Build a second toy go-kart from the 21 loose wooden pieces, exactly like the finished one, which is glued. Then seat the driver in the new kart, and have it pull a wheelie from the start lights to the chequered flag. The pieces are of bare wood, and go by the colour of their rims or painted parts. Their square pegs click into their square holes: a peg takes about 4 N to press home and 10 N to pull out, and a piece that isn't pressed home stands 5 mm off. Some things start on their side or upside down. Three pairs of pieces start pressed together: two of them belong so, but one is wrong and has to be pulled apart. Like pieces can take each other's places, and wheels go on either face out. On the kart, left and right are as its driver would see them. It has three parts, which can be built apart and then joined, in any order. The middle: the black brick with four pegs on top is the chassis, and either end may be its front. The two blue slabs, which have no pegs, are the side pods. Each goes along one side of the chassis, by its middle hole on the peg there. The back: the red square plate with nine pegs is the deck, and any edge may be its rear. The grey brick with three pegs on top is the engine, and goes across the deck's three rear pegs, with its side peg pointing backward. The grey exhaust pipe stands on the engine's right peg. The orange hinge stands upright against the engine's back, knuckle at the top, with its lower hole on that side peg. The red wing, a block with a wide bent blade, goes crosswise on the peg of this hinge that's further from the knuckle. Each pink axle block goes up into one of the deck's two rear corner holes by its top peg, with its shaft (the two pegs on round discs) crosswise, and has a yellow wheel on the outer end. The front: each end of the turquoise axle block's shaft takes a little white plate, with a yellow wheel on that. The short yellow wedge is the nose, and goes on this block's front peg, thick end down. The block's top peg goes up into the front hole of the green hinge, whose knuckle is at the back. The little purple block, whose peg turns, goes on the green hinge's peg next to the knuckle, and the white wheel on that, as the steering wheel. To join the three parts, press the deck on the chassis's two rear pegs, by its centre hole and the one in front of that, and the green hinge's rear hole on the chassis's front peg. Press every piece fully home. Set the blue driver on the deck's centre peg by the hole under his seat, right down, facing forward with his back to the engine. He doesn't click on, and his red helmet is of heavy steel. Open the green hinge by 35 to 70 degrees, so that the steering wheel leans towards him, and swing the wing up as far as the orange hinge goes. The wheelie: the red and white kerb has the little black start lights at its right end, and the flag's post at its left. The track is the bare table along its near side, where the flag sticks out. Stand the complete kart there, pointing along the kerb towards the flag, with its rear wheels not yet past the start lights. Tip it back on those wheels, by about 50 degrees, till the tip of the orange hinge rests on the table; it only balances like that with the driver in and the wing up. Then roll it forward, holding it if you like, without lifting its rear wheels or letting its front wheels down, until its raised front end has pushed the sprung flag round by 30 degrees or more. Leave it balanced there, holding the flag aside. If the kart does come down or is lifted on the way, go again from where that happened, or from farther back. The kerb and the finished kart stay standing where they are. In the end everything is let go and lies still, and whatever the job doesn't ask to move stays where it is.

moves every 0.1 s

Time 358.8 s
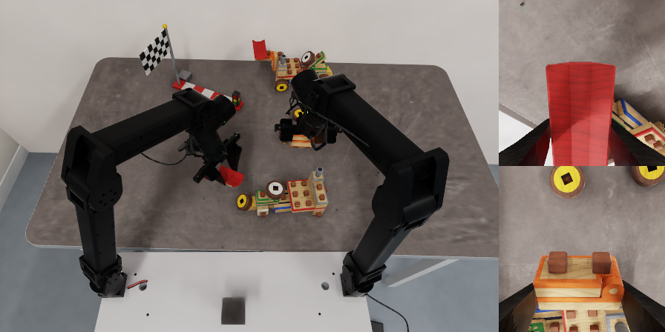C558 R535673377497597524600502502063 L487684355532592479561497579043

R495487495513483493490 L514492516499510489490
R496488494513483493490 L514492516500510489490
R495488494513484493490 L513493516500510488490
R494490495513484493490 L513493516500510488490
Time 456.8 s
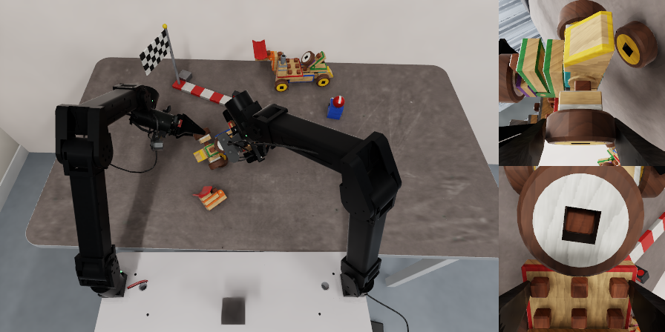C558 R494682390478583552453445569077 L466683391593535490474584548051

L501503499
R499498502 L501502499
R499498502 L501502499
R499499501 L501503499
R499498501 L500502499
R499499501 L500502499
L500502499
L500502499
L500502499
L500502499
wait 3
L498499502
L496497505
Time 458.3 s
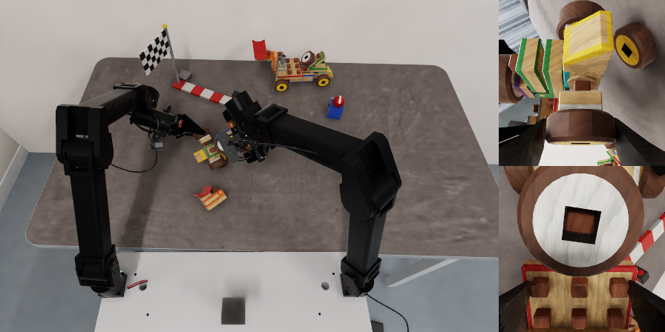C558 R494682390478583552453444569077 L466683392593536489474584548051

L496496506
L495496506
L496497505
R502501498 L497498503
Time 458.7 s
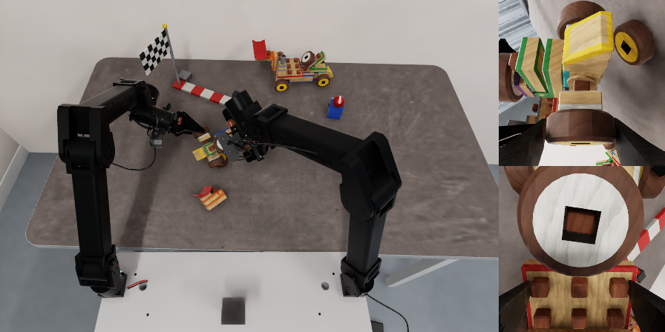C558 R493681390477582553454443568077 L466682392592536488473584547051

R502501498 L498498503
R502501498 L498498503
R501501498 L498497503
R501501499 L498497503
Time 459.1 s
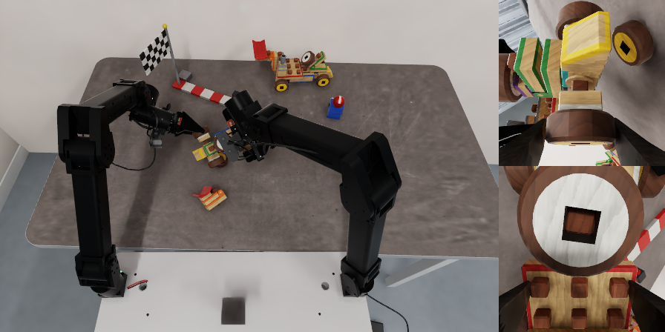C558 R493681390477582553454443568077 L465683392592537488473584547051

R501502499 L499497503
R501502499 L500497502
R501502499 L500497502
R501502499 L500498501
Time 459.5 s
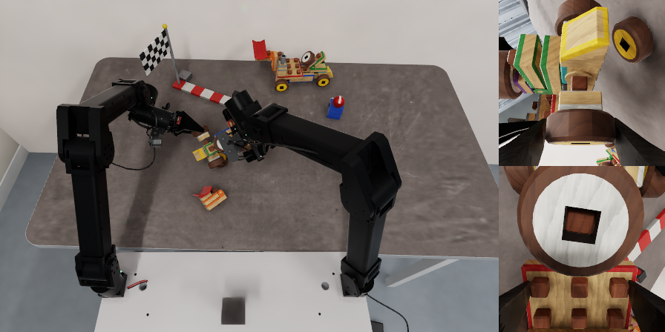C558 R493681390478582552454444569077 L465682393593536489474584548051

hold
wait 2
L501500499499500500490
L502501497
L502501497498501500490
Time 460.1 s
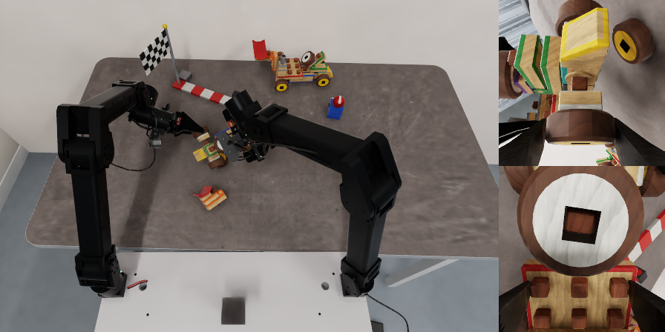C558 R494681390478582552454444569077 L465683393593535489474584547051

L502500498
L502501497
L502503497
L502503498499501501490
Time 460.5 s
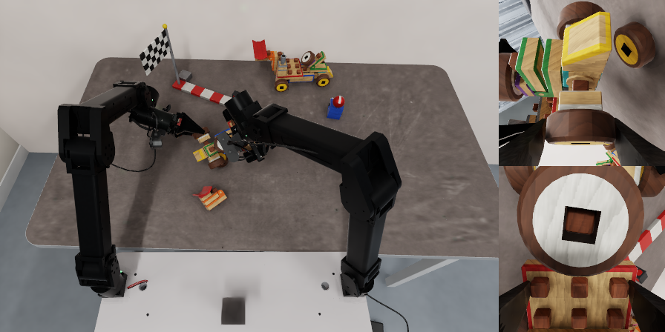C558 R494681390478582552454444569077 L466683392593535488474585546051

L502502498
L501502498
L500502498
L500501498
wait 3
R499497502501501501490 L500501498501501499490
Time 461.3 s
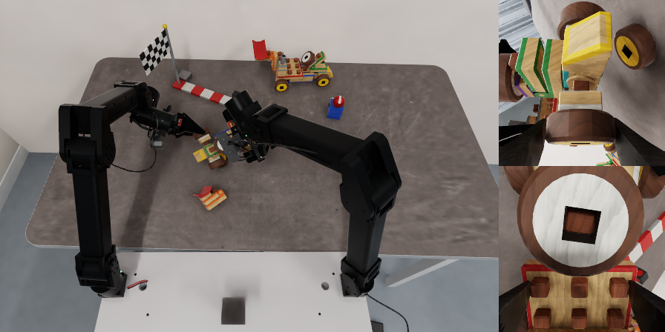C558 R494682390478583552453444569077 L466683392593535487474585546051

R498495504501501502490 L500502497504502498490
R497493506502501503490 L501502497505503496490
R496491507503502504490 L501501498506503495490
R495488509504502505490 L501503497503502497490
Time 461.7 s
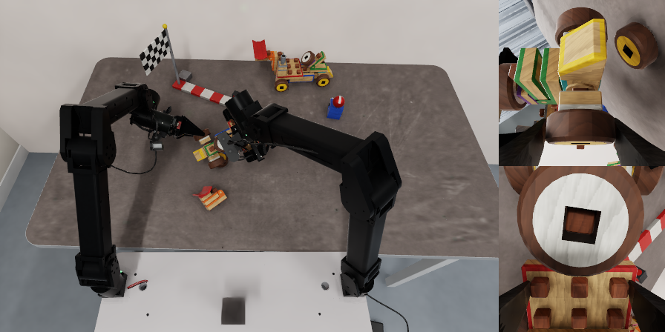C558 R494681390478582552454444569077 L466683391594532486480583552051

R493486511506503506490 L501505496500501500490
R493486511506503506490 L502505496
R494486511505503506490 L502505497
R495489509504502504490 L501503498
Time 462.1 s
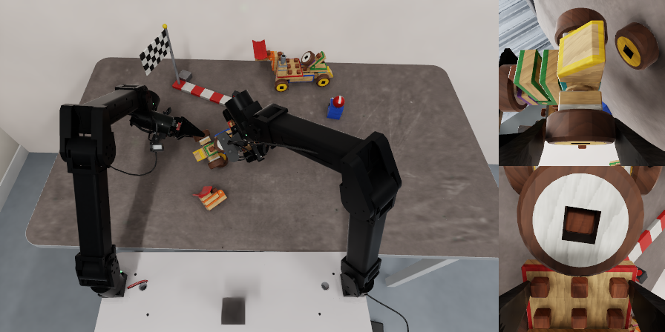C558 R494681390477582552454444569077 L466684390594531486481583553051

R496491507503501503490 L501502499500501501490
R497493505502501502490 L501502499
R498496503 L501501499
R499498501501500501490 L500501500500500500490
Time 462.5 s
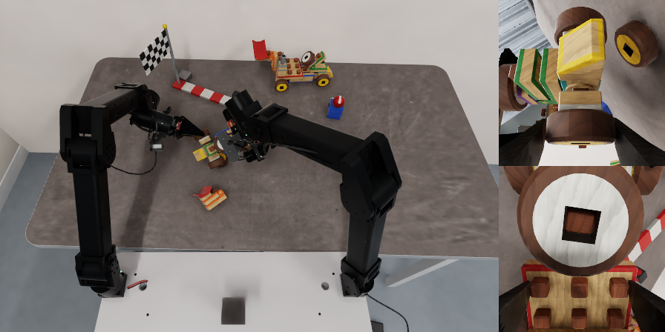C558 R494681390477582552454444569077 L466683391594531486480582554051

R500500500500500500490 L500500500
R500500499 L500500501
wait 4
R499497503501501501490 L501502499499499500490
R497494505502501502490 L503503498498498502490
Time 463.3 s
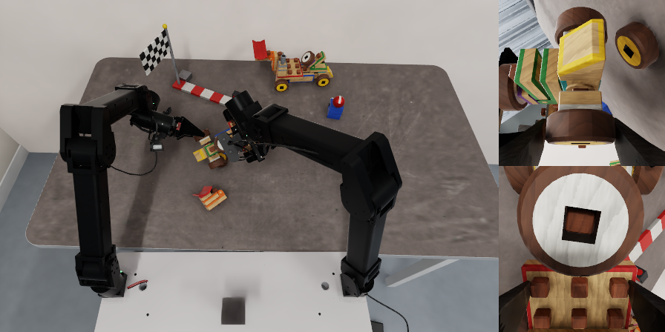C558 R494682390478582552454444569077 L466684390594531487480583552051

R495489509504502504490 L503504497498499503490
R492483513506503507490 L503506496498500503490
R490479516508503509490 L503507494497501503490
R487474520510504511490 L503508492497501504490
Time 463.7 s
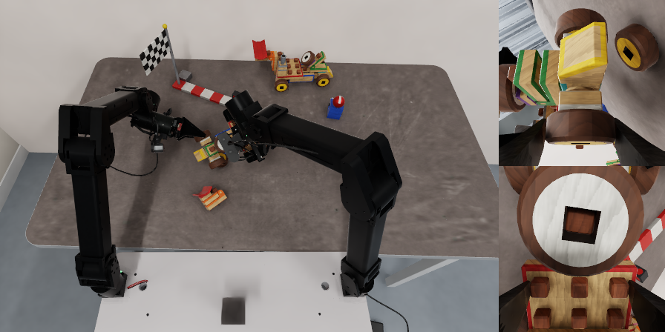C558 R494681390478582553454444569077 L467684390594532488479583552051

R485467524512505513490 L504511489496502505490
R484462527514506515490 L506514487495503506490
R484462527513506515490 L506513487495503505490
R484463527513506515490 L506512487495502505490
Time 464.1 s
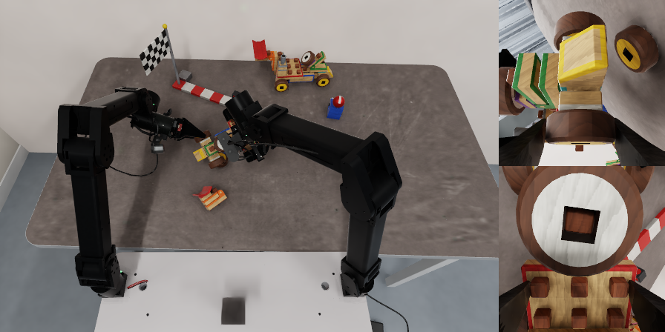C558 R494681390478582553454443568077 L467684390594532488479583552051

R487471521510505512490 L505509490496502504490
R490478516508504509490 L504506494498502503490
R492484512506503507490 L503505496498502502490
R494488509504502505490 L503504497499501501490
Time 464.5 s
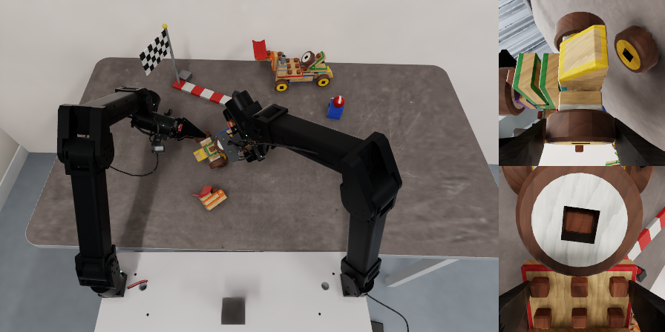C558 R494681390478582553454443569077 L467684390594532488478583552051

R494491507503501504490 L502503497
R496494505502501503490 L501501499500500501490
R496495503501500502490 L500500500
R497497502500500502490 L500499501501500500490
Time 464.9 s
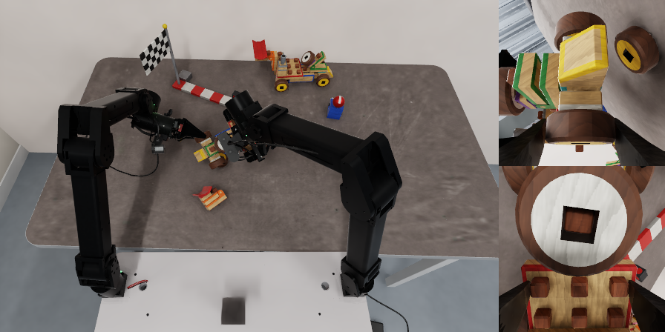C558 R494681390478582553454444569077 L467685390594532488478583552051

R499499500500500501490 L500498502
R500501498499499500490 L499498503
R500504496498499499490 L499497503501500499490
R501506495497498498490 L499497502
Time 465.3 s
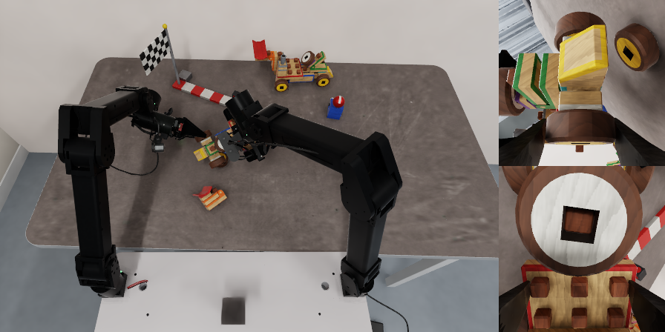C558 R494681390478582553454443569077 L467684390594533487478582552051

R501505495497499498490 L499497502
R501505495497499498490 L499498502
R502505496497499498490 L499498502
R502505496497499498490 L499498502
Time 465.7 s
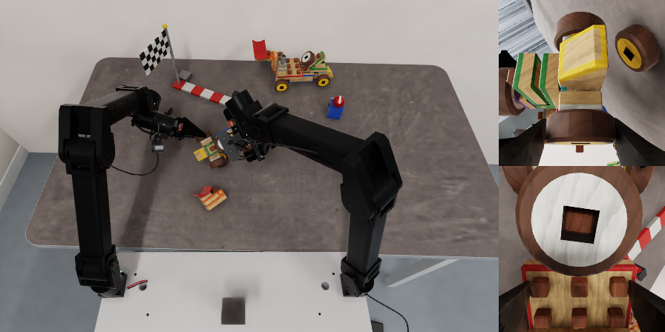C558 R494681390478582553454444569077 L467684390594533487478583552051

R501505496498498498490 L499498503
R501505496498498498490 L499498503
R501505496 L499498502
R501504496 L499497502
R501504496 L499497502
R501504497 L499497502
R501504497 L499498502
R501503497 L500498502
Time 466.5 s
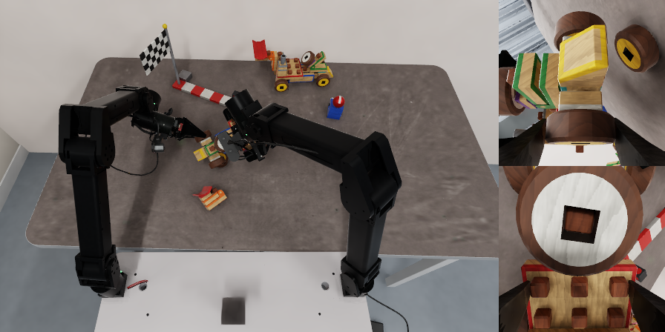C558 R494681390478582552454444569077 L467684390594532487479583552051

R501503497 L500498501
R501503497 L500498501
R501502497 L500498501
R501502497 L500498501
R501502497 L500498501
R501502498
R501502498 L500498501
R501502498
R501502498
R501502498
R497496503501501502490 L502501499500499499490
R495490508504502504490 L503504497499498499490
R492484512506503507490 L504506495498499501490
R489478517509504510490 L504507494497500503490
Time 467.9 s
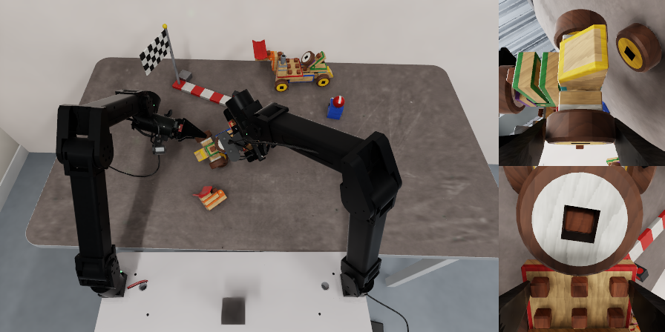C558 R494681390478583552454444569077 L467685390595530490479583551051

R487474520510505511490 L504509491496502504490
R484468524512506514490 L505512489495502505490
R481460529515507517490 L507515485494503506490
R479451534518508520490 L508519482493503507490
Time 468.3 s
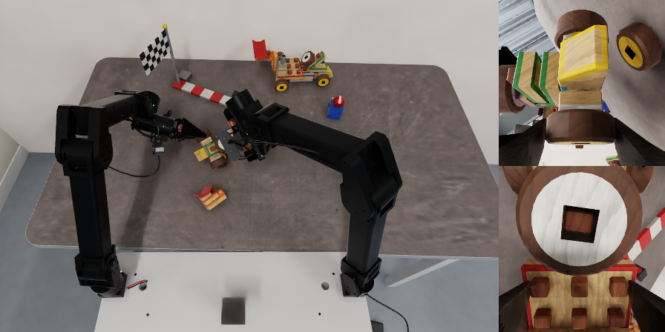C558 R494681390478582552454444569077 L467684390595530490479583551051

R479452533518508520490 L508519482493504507490
R479453533517508519490 L508518483493504507490
R483462527514507516490 L507515486494503506490
R486471521511505512490 L506512489496503505490
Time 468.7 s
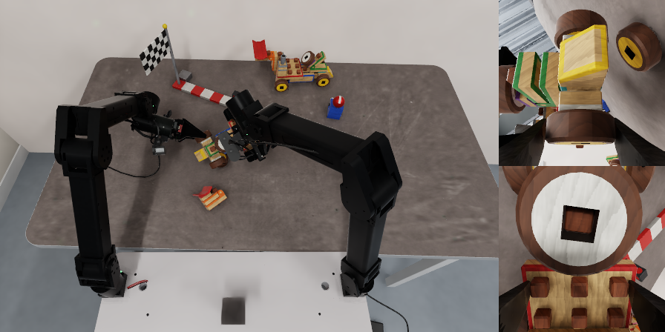C558 R494681390478582552454444569077 L467685390595529491479583551051

R489478517508504510490 L505510492497502504490
R491483513507503507490 L504508493498502504490
R492486511505503506490 L504507494498502503490
R493489508504502505490 L503505496498502503490
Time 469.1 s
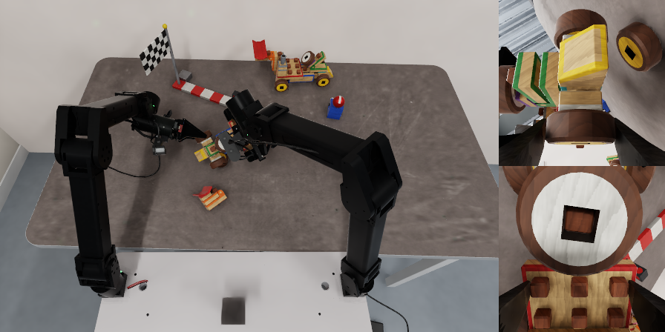C558 R494681390478583552454444569077 L467684390595530490479583552051

R495492506503502504490 L503504497499502502490
R496495504502501503490 L503504497
R496495504502501503490 L503504496
R496496503502501502490 L502503497500501502490
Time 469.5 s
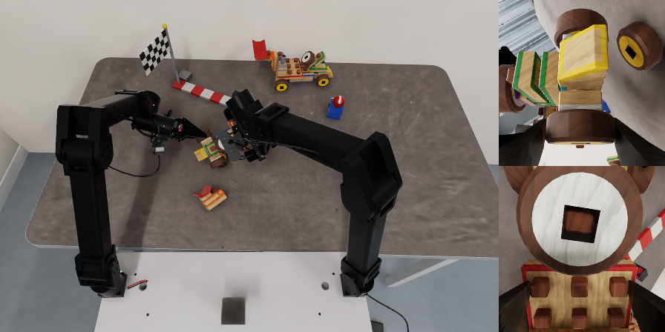C558 R494681390478582552454444569077 L467684390595530490480583551051

R497498501501501501490 L502502498
R498500500500500500490 L501502499501500501490
R499502498499500500490 L501501500
R499503498
R499502498
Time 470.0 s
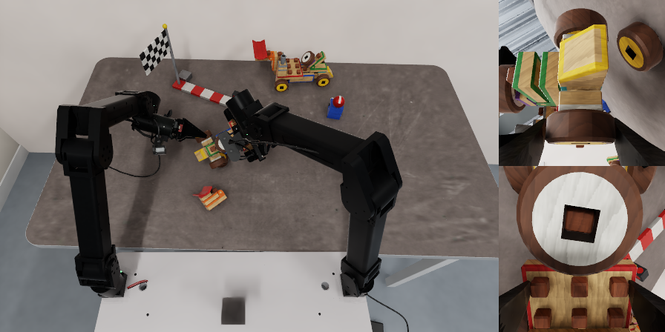C558 R495681390478583552454444569077 L467684390595529490480583551051

R499502498
R499502498
R499502499
R499502499
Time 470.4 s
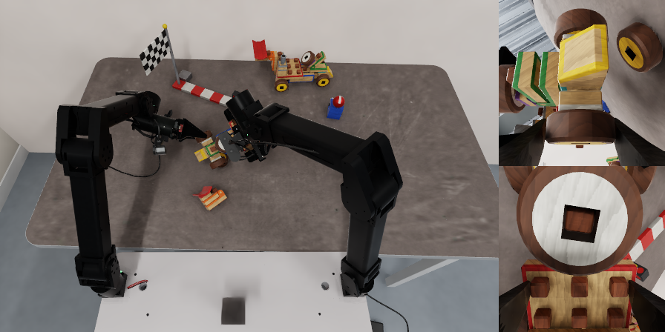C558 R495681390478583552454444569077 L468685390595530490479583551051

R498501499
R498501499
R499501499
hold
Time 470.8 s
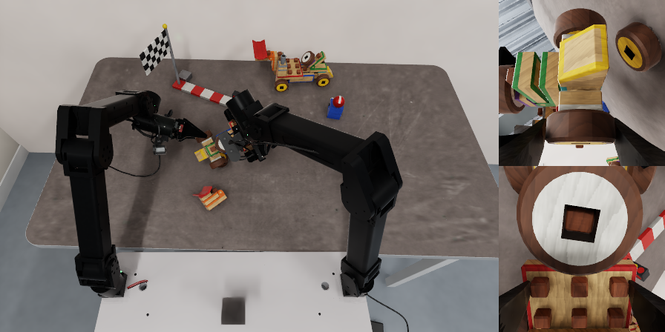C558 R495681390478583552454445569077 L468685390595530490479583552051

R498501499
hold
hold
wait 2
L500499500500500499514
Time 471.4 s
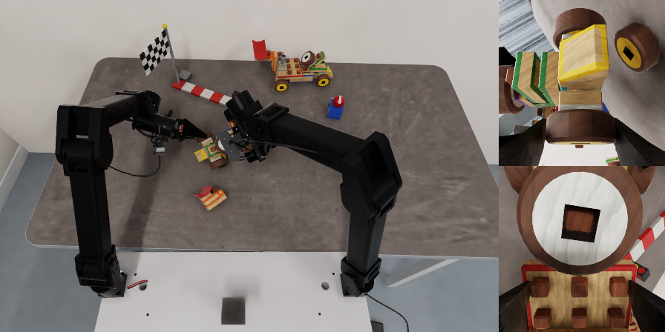C558 R495682390478583552454445569077 L468685390595531490479583552052

L500499500500500499514
L500499500500500499511
R500486517507504503490 L501510493495501504500
R499477527512506505490 L502513492495501504500
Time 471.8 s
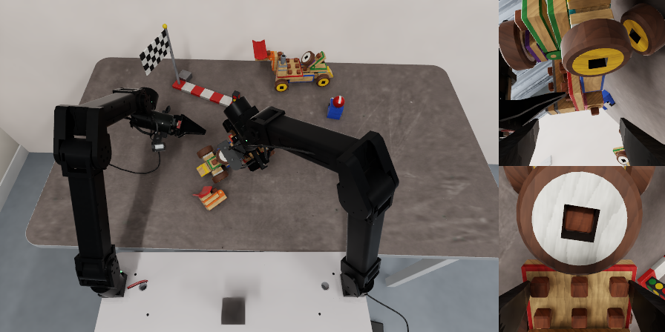C558 R495686385480588544448453571077 L467682392596528492481582554064

R498481520510505504490 L501511495497501504500
R497489510505503503490 L500507498
R501494507502502502490 L490501500
R505495507501502501490 L480497502
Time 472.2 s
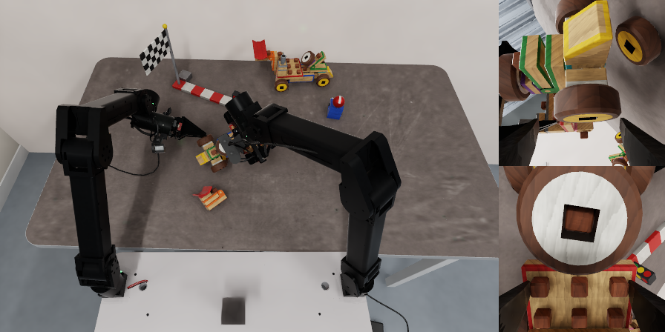C558 R495683389480584550452447570077 L466683391595530490479582553064

R510494510501503501490 L481500496502502506500
R513493511501504501490 L488505489505506510500
R516493512501505500490 L500510485508509514505
R517493513501505500490 L506512484510509516505
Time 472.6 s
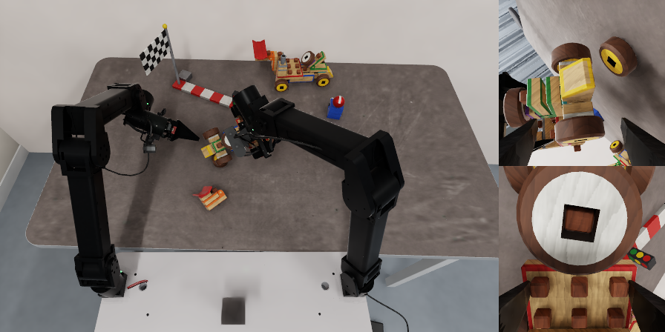C558 R500681393482584551456446572077 L462686388589543486473575560067

R520492513501506500490 L508513486512508516506
R522492514501506500490 L507514489513508516500
R523491514501507500490 L506514492513506516500
R524491514501507500490 L506514494513505517500
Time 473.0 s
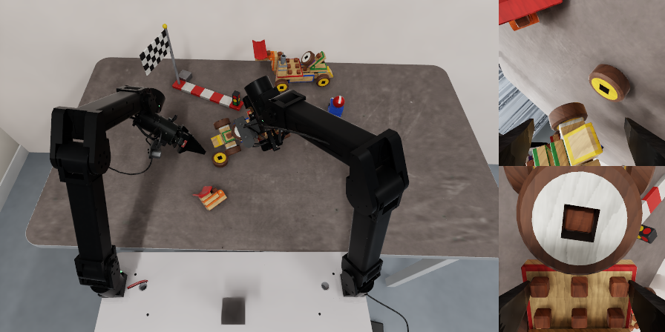C558 R508678398486583553462446575077 L465691382577562485466559573072

R525492512500507500490 L506512497514504516500
R525492512500507500490 L505511499515503515500
R524492511500506500490 L505509502516501515500
R524492510500506500490 L505507504517500515500
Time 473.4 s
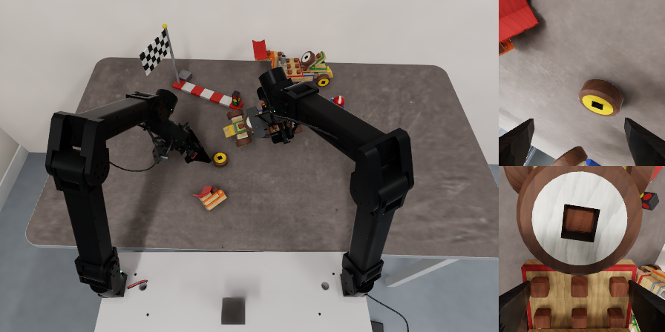C558 R518676403490584554469446578077 L468695380562578495460538584072

R522492508500506500490 L505504506518499514500
R519493507501505500490 L504502507518499512500
R511496504 L502500508513499507500
R510496504500502500490 L502499509513498506500
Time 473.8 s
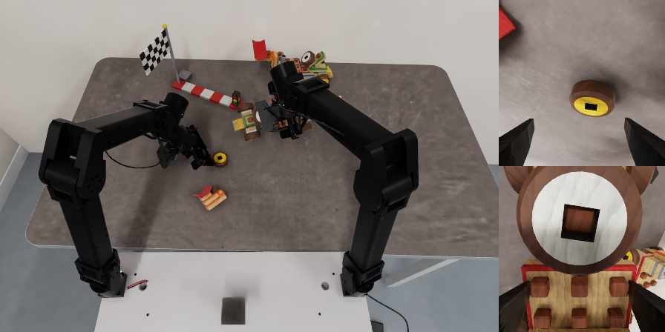C558 R524674405493583555473446580077 L470697380551585509457517589072

R510496504500503500490 L503498508514497507500
R510497504 L505497508512498506500
R507498503 L504499509508498503500
R505498502 L503502508506498502500
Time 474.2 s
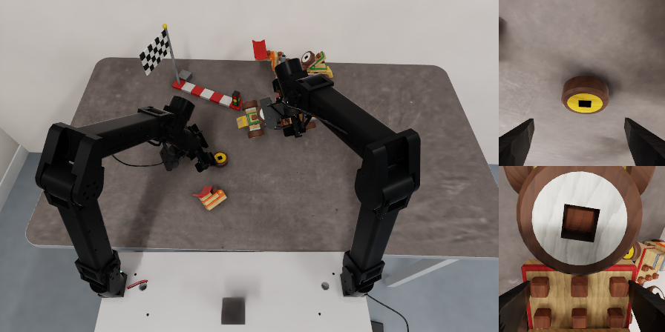C558 R527673406495584555475446580077 L471697382546587519455505589072

R504498502500501499490 L503504506505498501500
R504498502 L504504506504499501500
R504499502501501500490 L505504507504499501500
R504500502 L503503506503499501500
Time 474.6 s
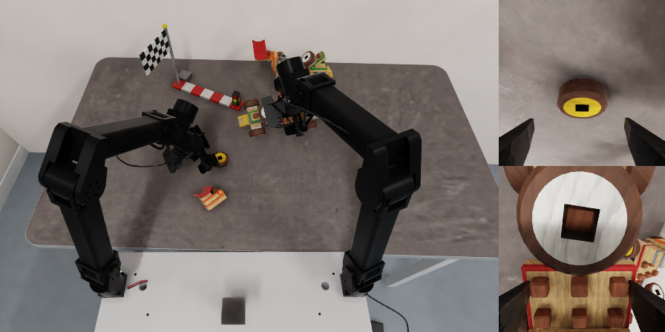C558 R528672406495583555476446581077 L473700382545587521454502589072

R503500501 L502500505
L500499504
L500499504
L500499504
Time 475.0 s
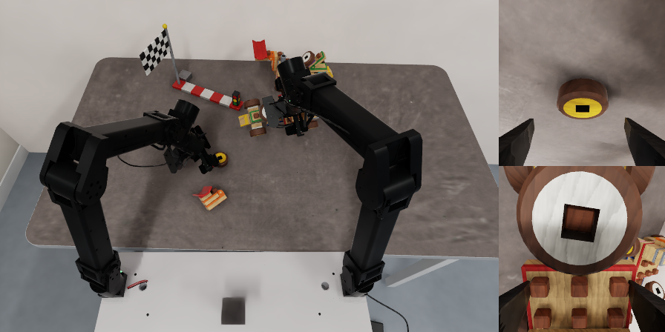C558 R528672406495583555476446580077 L473700383544587522454501589072

L500498504
L500498503
L500499502
hold
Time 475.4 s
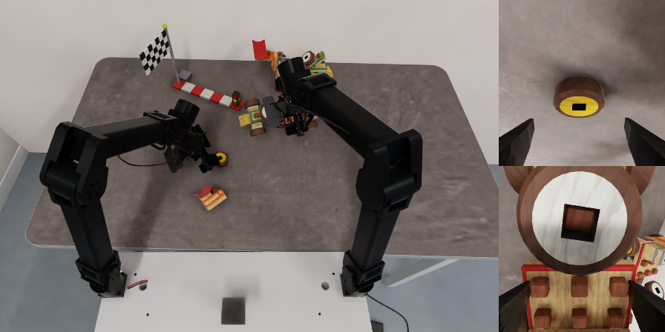C558 R528672407495583555477445580077 L473700383544587523454500589072

hold
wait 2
L502506501
L504511501
L507518503
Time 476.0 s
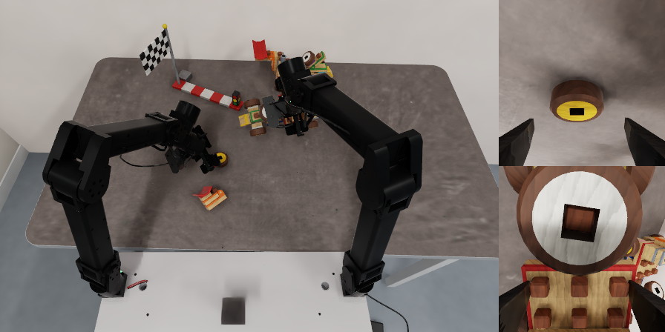C558 R528672407495583555476445580077 L474702384544587523453500588072

L510521504
L509517504
L507511504
L505506503
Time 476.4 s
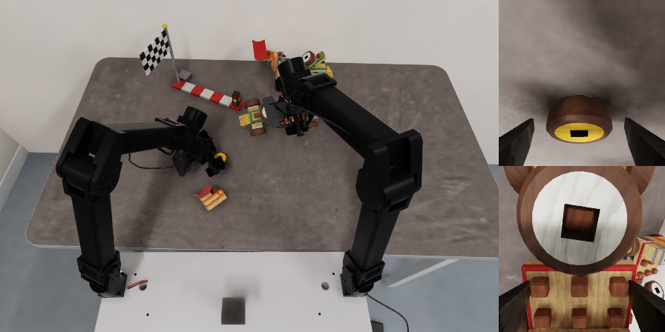C558 R528672407495583555476445580077 L477708385544587523454500589072

L503505502
L501503501500499500460
L501501500500500501460
L500501500500500501460
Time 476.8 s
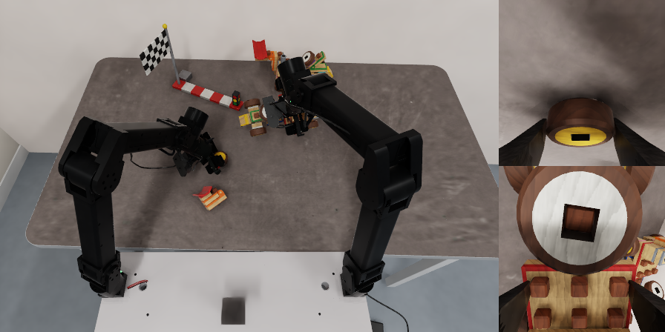C558 R528672407495583555476445580077 L477709386544587524453499588051

L500501499499500500460
L500501499499500500460
L500501499499500500460
L500496499
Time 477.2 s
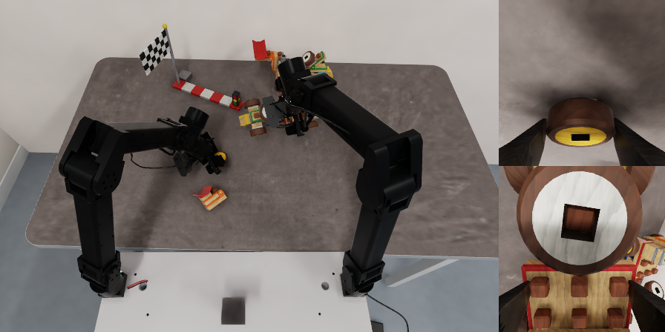C558 R528672407495583555476445580077 L477709386543587524453500588051

L500491499
L500483499
L500476500
L500477500
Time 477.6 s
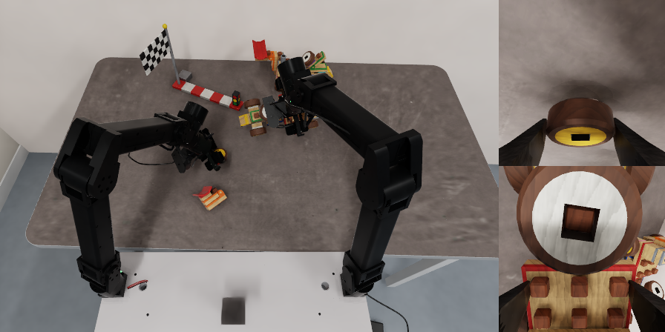C558 R528672407495583555476445580077 L477703386543587523453500588051

L500481499
L500490499
L500495499
L500498500
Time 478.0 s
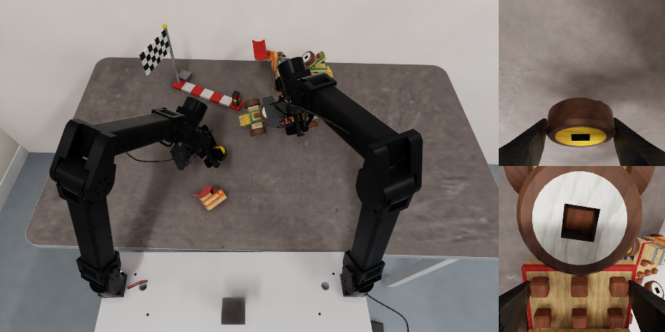C558 R528672407495583555476445580077 L477700386543587523453500588051

L500498500
L501497500
L501497500
L500497500
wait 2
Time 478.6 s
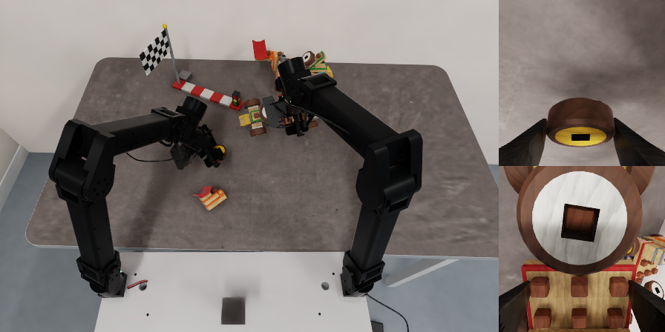C558 R528672407495583555476445580077 L477699386543587523453500588051

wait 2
L497500501497499499490
L494500501493498498490
L490500501487496496490
L488501499483495495490
